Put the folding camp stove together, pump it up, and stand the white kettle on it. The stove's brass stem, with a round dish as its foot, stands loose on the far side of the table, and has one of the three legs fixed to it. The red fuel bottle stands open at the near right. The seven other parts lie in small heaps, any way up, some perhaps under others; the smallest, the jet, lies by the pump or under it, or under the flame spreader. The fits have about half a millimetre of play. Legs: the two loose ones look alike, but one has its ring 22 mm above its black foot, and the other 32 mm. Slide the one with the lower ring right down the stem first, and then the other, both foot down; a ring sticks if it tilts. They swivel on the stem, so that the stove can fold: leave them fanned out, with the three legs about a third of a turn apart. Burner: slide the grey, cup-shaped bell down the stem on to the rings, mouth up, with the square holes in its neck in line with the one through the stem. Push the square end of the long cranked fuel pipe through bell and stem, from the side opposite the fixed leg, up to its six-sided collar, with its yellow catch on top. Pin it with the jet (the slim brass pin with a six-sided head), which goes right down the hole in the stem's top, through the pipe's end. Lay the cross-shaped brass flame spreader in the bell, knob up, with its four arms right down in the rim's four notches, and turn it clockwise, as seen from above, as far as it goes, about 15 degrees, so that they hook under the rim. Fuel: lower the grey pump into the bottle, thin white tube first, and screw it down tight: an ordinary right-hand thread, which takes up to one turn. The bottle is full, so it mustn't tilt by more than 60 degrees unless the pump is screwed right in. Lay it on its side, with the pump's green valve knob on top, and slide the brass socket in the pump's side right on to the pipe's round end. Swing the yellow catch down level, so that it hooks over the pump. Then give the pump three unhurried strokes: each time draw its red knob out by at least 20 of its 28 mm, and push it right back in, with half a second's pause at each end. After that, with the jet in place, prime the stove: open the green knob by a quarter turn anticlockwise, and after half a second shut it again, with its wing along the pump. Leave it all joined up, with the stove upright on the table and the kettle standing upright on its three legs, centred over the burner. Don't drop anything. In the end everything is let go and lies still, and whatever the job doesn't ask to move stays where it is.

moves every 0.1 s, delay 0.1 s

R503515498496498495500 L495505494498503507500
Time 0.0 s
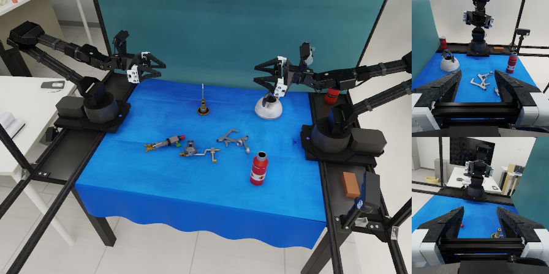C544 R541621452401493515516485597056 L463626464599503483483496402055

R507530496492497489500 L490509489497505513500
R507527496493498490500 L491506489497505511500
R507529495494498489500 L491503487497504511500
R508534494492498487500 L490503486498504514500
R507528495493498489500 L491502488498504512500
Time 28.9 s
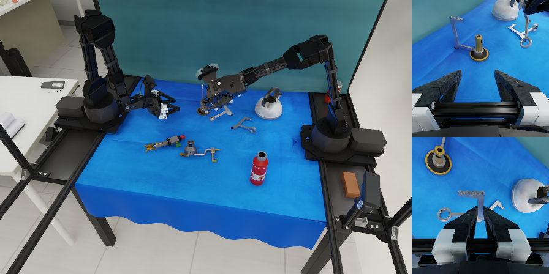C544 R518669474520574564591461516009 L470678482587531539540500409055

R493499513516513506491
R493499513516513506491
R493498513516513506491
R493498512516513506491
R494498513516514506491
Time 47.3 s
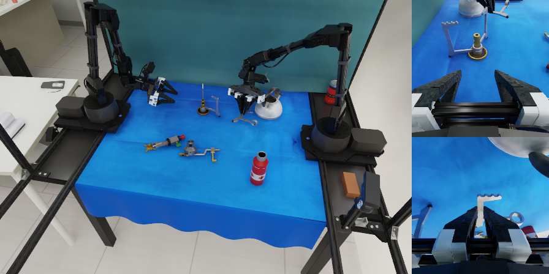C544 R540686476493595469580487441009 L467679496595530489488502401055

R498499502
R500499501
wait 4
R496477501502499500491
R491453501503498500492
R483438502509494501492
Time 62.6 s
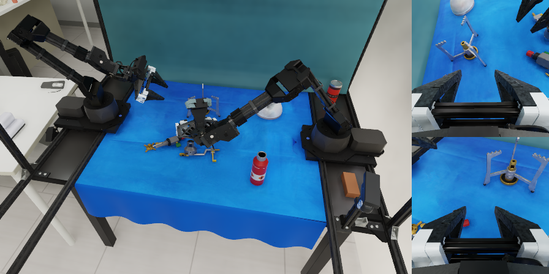C544 R486675450475542587597507524049 L459661480586551502484532407055

R498501455493509499500 L498476483494499506500
R498502464495505499500 L500481488495499504500
R498507464495505499500 L499480486493499508500
R498510467495506499500 L498478485492498511500
R498511468495506499500 L498478482492499511500
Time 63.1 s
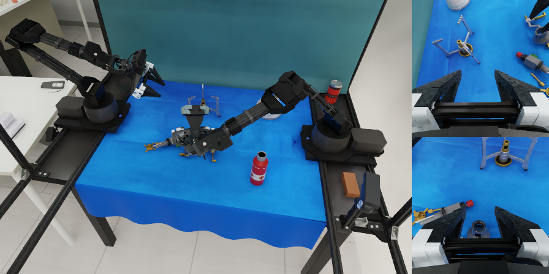C544 R486676437487550586599508510049 L457654474580560500482523404055

R498507477497502499500 L498479484492499512500
R498504485 L499481487492498512500
R498502492 L500482488493499512500
R498502494 L501486491496500509500
R498502494 L501488491496500508500
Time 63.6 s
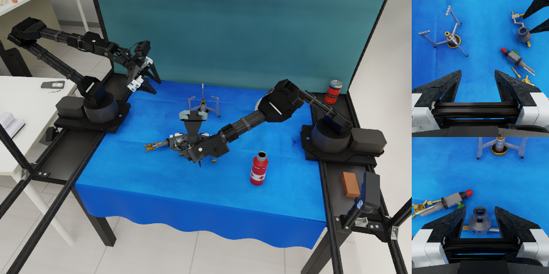C544 R486677433491552585600507507049 L454648469568573495481510402055

R498502494 L502488492497500507500
R498502494 L502489492497499508500
R499501495 L502489492497500507500
R499500498 L502489492496499507500
L502490494497499506500
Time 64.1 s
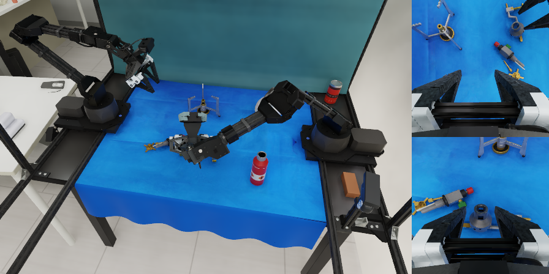C544 R486678431489552585599507508049 L453646467559580492481504402055

L503492496498500503500
L504493497
L505494499
L505494499
L505494499
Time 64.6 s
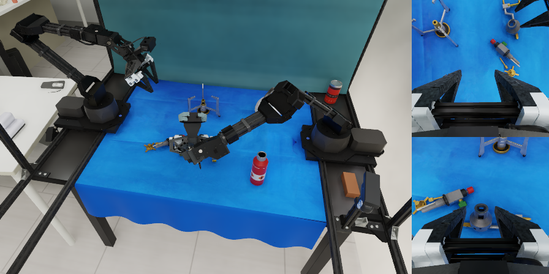C544 R486678431489552585599507508049 L453645466556582490481501402055

L505494500
L504496500
L502498500
L501498500
hold
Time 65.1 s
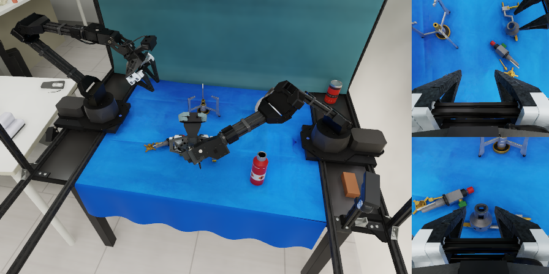C544 R486678431489552585599507508049 L454644466557582490481501402055

hold
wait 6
R499504501500501501500
R500511502
R500509502
R500510503500502501500
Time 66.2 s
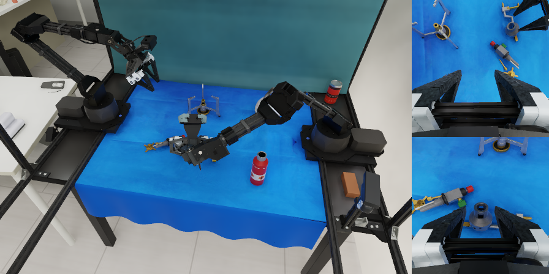C544 R486680431489552585599507508049 L454644466557582490481501402055

R500509505
R500510505
R499509506
R499509506
R500509508
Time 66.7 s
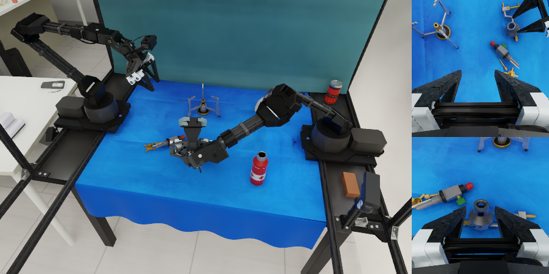C544 R485683431489552585599508508049 L454644466557582490481501402055

R501510508
R501508507
R502506505
R502505505
R502504504
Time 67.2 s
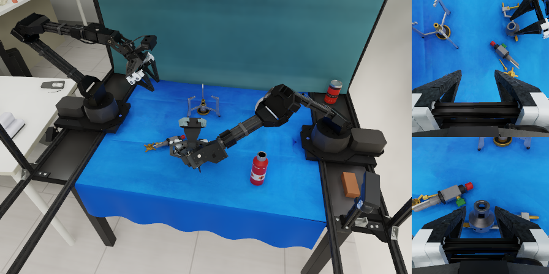C544 R485685433490552585599508507049 L454644466557582490481501402055

R501503505
R501502505
R501502504
R501501502
R501502501
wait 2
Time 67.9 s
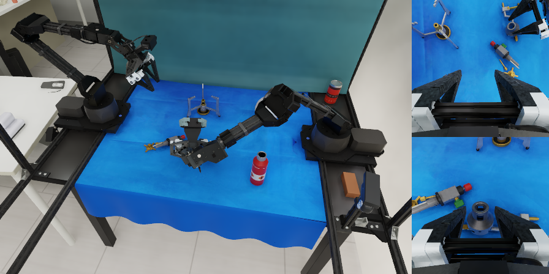C544 R485686434491552585599508506049 L454644466557582490481501402055

hold
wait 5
R500500500499500500460
R500500500499500500460
R500499500500500501464
R500498500500501501474
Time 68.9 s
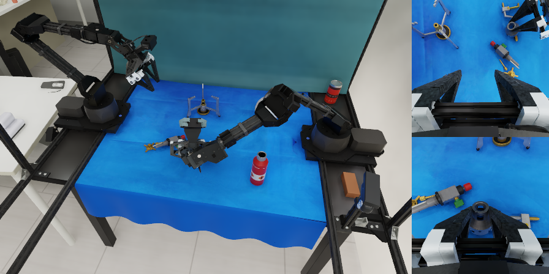C544 R485686434490552585599508506027 L454644466557582490481501402055

R500499500499500500474
R500499499499500500474
R500491499
R500484499
R500469499
R499456500
R497461499
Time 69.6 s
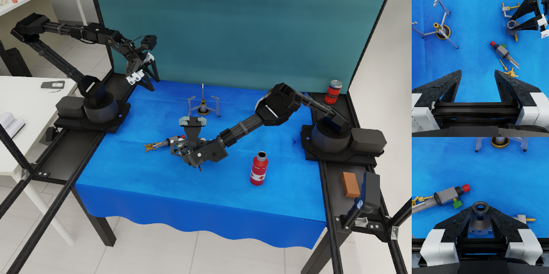C544 R486682434492552585600505506027 L454644466557582490481501402055

R497473499499500504490
R497483499500500503490
R497485499
R497487499
R497487499
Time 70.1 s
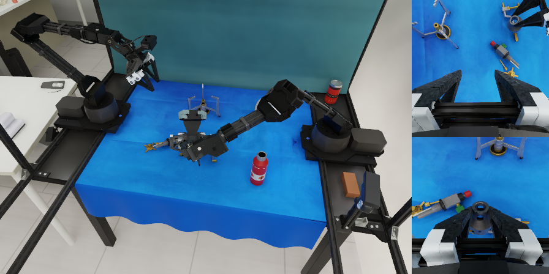C544 R486678434492552585600506505027 L454644466557582490481501402055

R498490499
R498491499
R499495499
R499497499
hold
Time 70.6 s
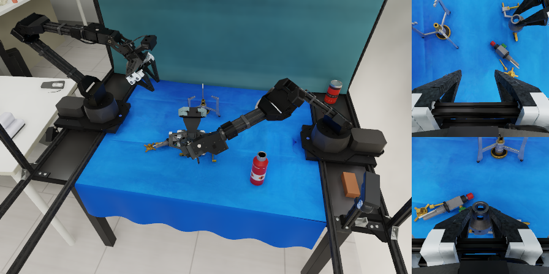C544 R486675434491552585600508506027 L454644466557582490481501402055

hold
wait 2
R504500502492502499490
R508499503484503498490
R511499508479505497490
R512501513478506497490
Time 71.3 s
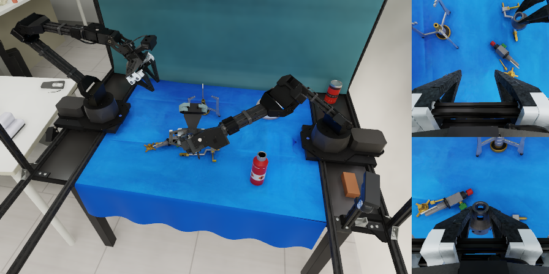C544 R487673433493564576600508503027 L454644466557582490481501402055

R513503514477507496490
R514504511477506496490
R514503509477506496490
R515504509477506496490
R515503508477506496490
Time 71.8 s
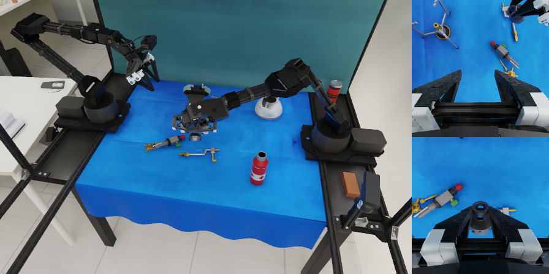C544 R492672437501586551600503493027 L454644466557582490481501402055

R515503509477506496490
R514503509477506496490
R514503509477506496490
R515504508477506496490
R515503506477506496490
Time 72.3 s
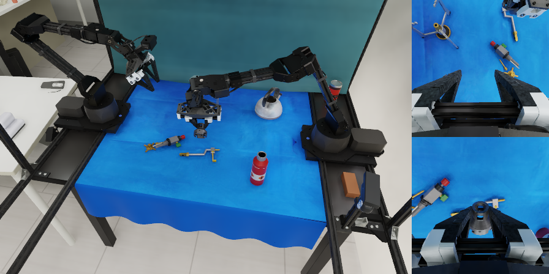C544 R497670440508598519599495486027 L454644466557582490481501402055

R515503506476506496490
R514503506476507496490
R515502507476507496490
R515502506476507495490
R514501505475507496490 L510502496502496498500
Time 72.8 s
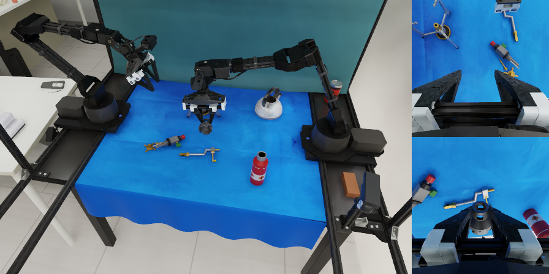C544 R503668443512598485597485482027 L454644466557582490481501402055

R514501505475506496490 L518503492504492496500
R514502505475506496490 L524504486506492494500
R514501505475507495490 L527501486507492493500
R513500504475507495490 L531500486508491492500
R513501505475507495490 L533500486509490491500
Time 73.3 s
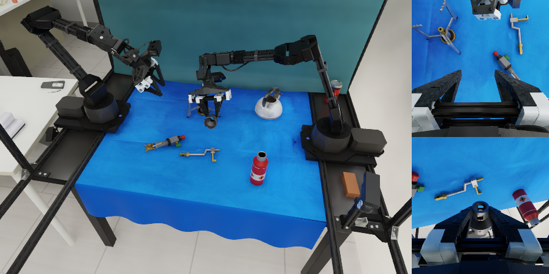C544 R508666446513587452595475482027 L463647461561579505498508400055

R513503505475507495490 L536501483510490491500
R512505504475506495490 L538501483511489490500
R508508503482505495490 L528499488508492493500
R507510501482505494490 L528499488508492493500
R508509501480505494490 L533498486508490492500
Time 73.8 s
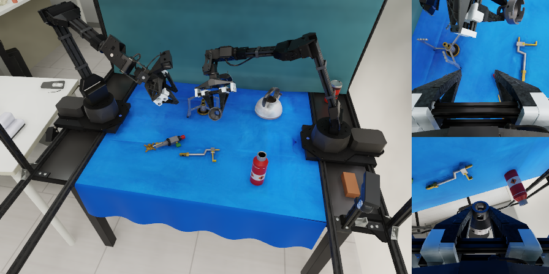C544 R512662448511571430594469484027 L477649455567571524516518403055

R507509501481505495490 L530498487508490492500
R507508504481506495490 L531498485508490491500
R508508504480506494490 L535499484508488491500
R507507503481505495490 L531498486507489492500
R504510502487504495490 L530497487507489491500
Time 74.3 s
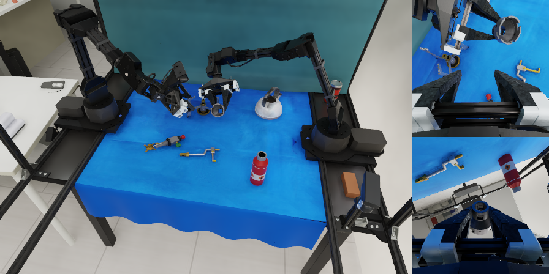C544 R515661449510553416592463487027 L491653448567560544535526410055

R501510500492503496490 L529495487507489491500
R500511498494502496490 L527494487507490491500
R500510498494502497490 L518493491505493493500
R500510498495502497490 L516492493504494494500
R501510498495502497490 L514492494503494494500
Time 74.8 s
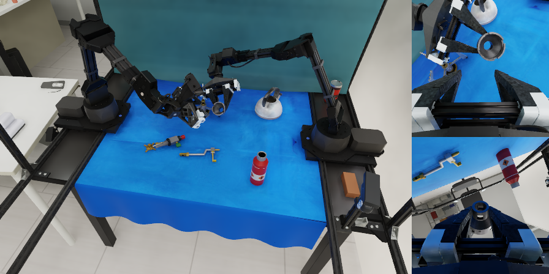C544 R516662450509549414591461488027 L501655444564551558549531418055

R500508499496502497490 L513490495503494494500
R499505501497501498490 L512490495502495494500
R500502501 L510490496502496495500
L508488495502497495500
L508489496501496495500
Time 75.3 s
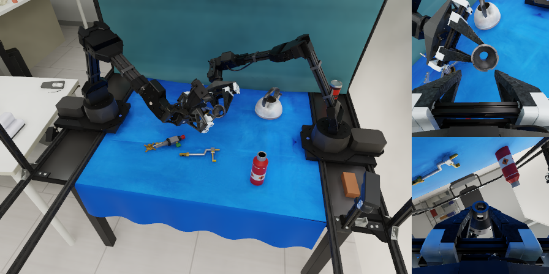C544 R516664449510546412590458489027 L506656442561546564556533423055

L508488496501496495500
L507488497501497495500
L503488498501498496500
L501488499500499496500
L501487500500500496500
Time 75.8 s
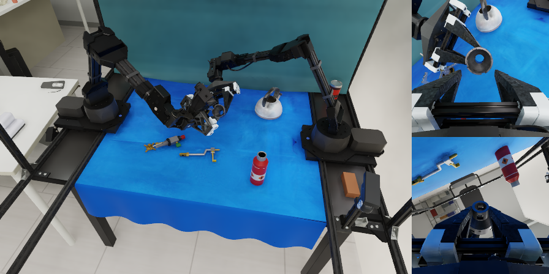C544 R516664449510546412590458489027 L508656440560544567559533426055

L501487500500500496500
L500487500500500497500
L499489500
L500490500
L500491500
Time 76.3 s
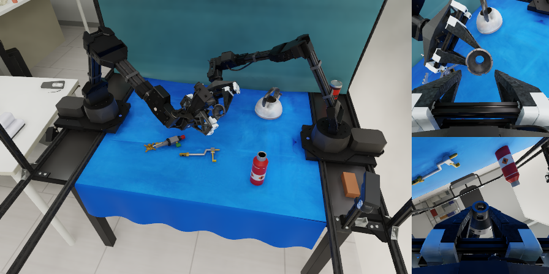C544 R516664449510546412590458489027 L508655440561542568560532426055

L500493500
L500496500
hold
hold
hold
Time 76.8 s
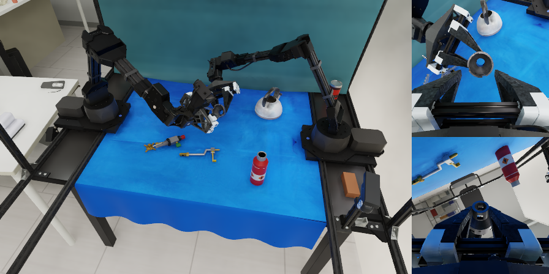C544 R516664449510546412590458489027 L508653440561542567560531426055

L505504503499499499500
L508507507
L507509506
L508512510499498500500
L509513510
L508515509
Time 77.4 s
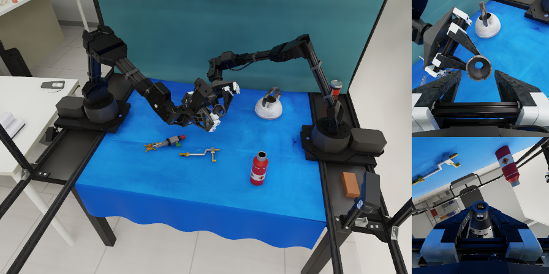C544 R516664449510546412590458489027 L510653441562542566561527426055

L508514509500498501500
L507514509
L505513509
L505512509
L506513509
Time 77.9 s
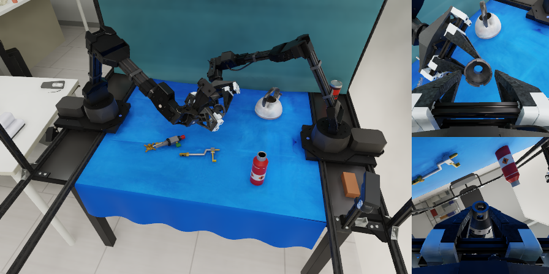C544 R516664449510546412590458489027 L512655443562542566562526426055

L505513508
L503512507
L502510505
L501510504
L501510504
L502510504
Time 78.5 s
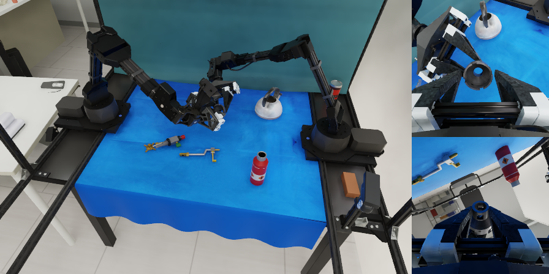C544 R516664449510546412590458489027 L513656444562542567562527426055

L502508503
L501504503
L500502502
hold
hold
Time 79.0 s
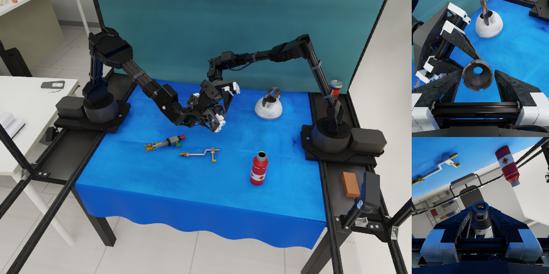C544 R516664449510546412590458489027 L514658445561542567562528427055

L499501500500500500460
L500501500500500500460
L500501500500500500460
L500500500500500500460
L500501500500500500460
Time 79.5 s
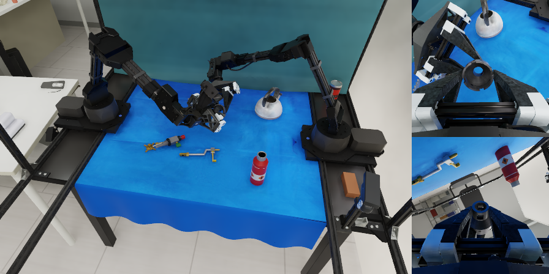C544 R516664449510546412590458489027 L514658446561542567562528427049

L500501500
L499500500
hold
R499500500501501501516
R499500501501501501516
R500497505500500501514
R501494510
R499491516
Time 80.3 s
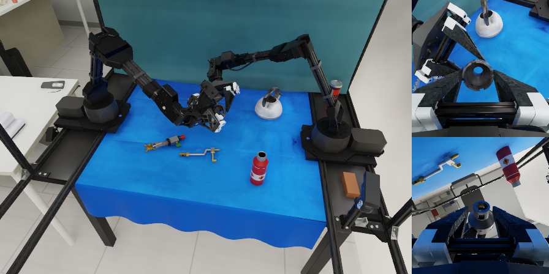C544 R516663451510546412590459488041 L514658445561542567562527427049

R498490518
R498492516
R499494513
R499495511
R499495509
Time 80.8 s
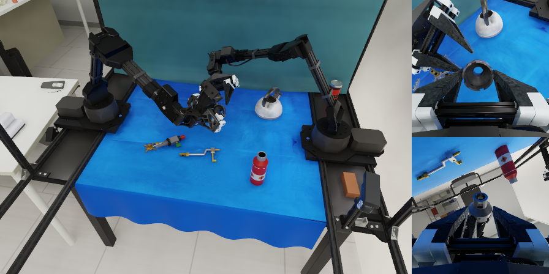C544 R515660457509546412590459488041 L514658445561542567562527427049

R499496508
R499497508
R499496509
R499497507
R500498504
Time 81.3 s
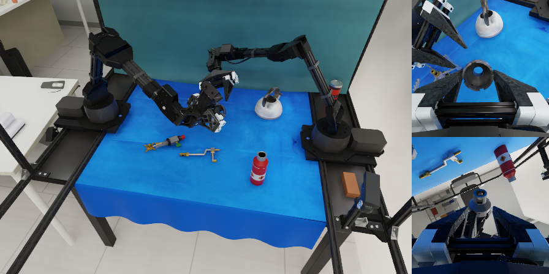C544 R515658460509546412590459488041 L514658446560542567562528427049

hold
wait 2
R504498499505495504500
R509498498509490509500
R512495497512487513500
R514491492514486514500
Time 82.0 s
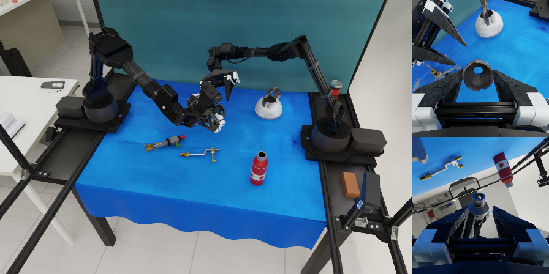C544 R517659462512553416594467493041 L514658446560542567562528427049

R514490489514485514500
R514491490514485513500
R515490491514485513500
R515492492513485514500
R516492491513485514500
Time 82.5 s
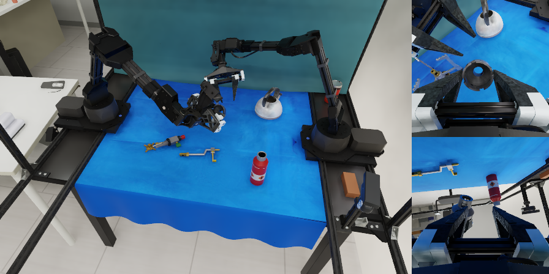C544 R523657459516571431599486509041 L514658446560542567562528427049

R516493492514485514500
R516493491514485514500
R516493492513485513500
R515493492513485513500
R516494492513485513500
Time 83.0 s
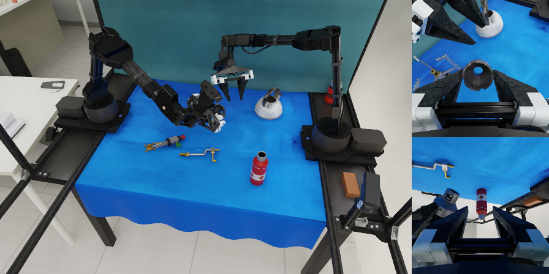C544 R530654458513585449596502528041 L514658446560542567562528427049

R515495493514484514500
R516495493513484514500
R514496493512486512500 L498487506498500500490
R512497494511488510500 L497472511495500499490
R511498495510489509500 L497462516492499498490
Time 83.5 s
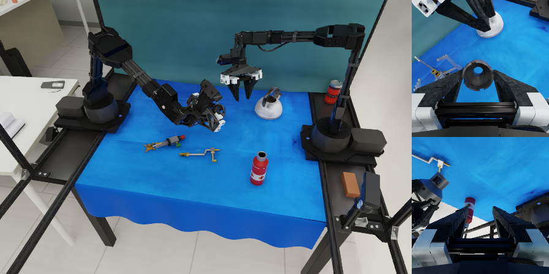C544 R535652456505594466587513548041 L513655446561544566562526426049

R510498495509489509500 L496462523489498500490
R510498495509488510500 L494466528488499504490
R510498495509489509500 L493472529488499506490
R511498494510488509500 L492477533486501507490
R511498494511487511500 L491482535485502509490
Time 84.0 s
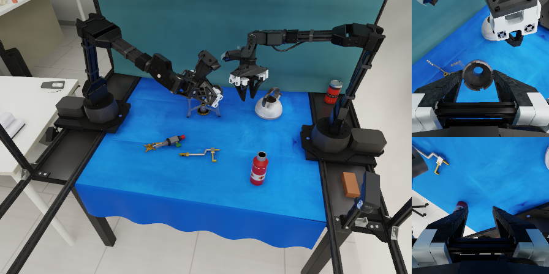C544 R540650454496598478577517561042 L510640457557557559561518423049

R509499495509489508500 L494487528487502507490
R509500496510489509500 L493494530487502507490
R511500496511488509500 L491499532486504508490
R508499496509489508500 L493499528488503506490
R508500496508489508500 L493506530488502506490
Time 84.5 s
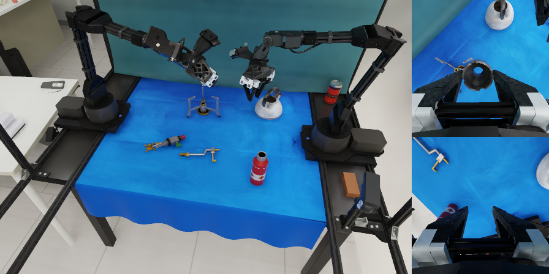C544 R544649453484598490564518574042 L506637472551574544556510418049

R508501496509489508500 L493513530487504506490
R508501496509489508500 L493514531487503506490
R508501496509489508500 L493520532488501506490
R508501497510489508500 L494526527489501506490
R507501496509489507500 L495528524490501505490
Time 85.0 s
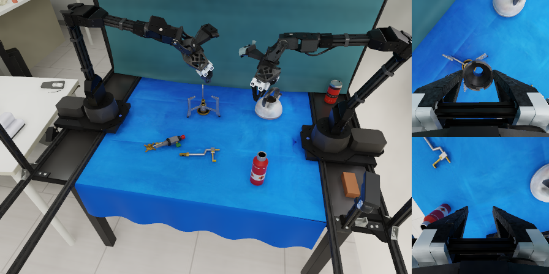C544 R548647452472596499552516584042 L501644485544585529551503414049

R504502497507492505500 L497520517493500503490
R503503497506493504500 L499520512494499503490
R503504498506493503500 L500521508496499504490
R502503498505493503500 L501522507496500504490
R502504498504494502500 L501522507497500504490
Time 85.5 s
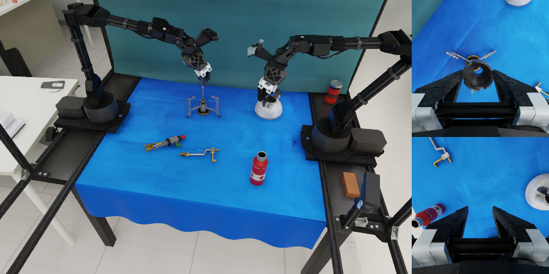C544 R550646451464593503543513589042 L499651490539589523551500414049

R501504499504495502500 L501520506497499503490
R500505498504495501500 L502517505497499503490
R500504498504495501500 L502516504498500503490
R500505498503496501500 L501515505498500503490
R500504499503496501500 L502515504
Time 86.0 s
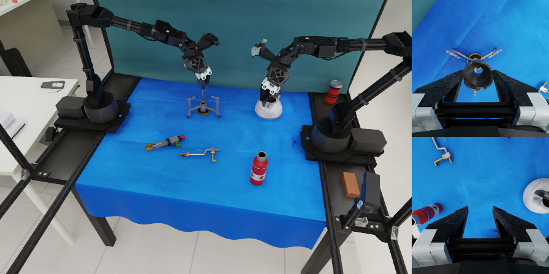C544 R551646451461592505540512591042 L499655492536591521551500414049

R500505499503496501500 L502515504498499502490
R499504499503496500500 L503511504
R499506499502496499500 L502509502
R497505499502497499500 L502507501
R498506499 L502507501
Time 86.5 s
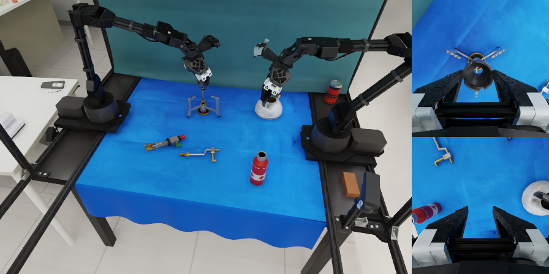C544 R552646451460591506537511592042 L499657493535592521552500414049

R498505499 L502507501
R499505500 L503507501
R499504500 L502505501
R499502499 L502503501
hold
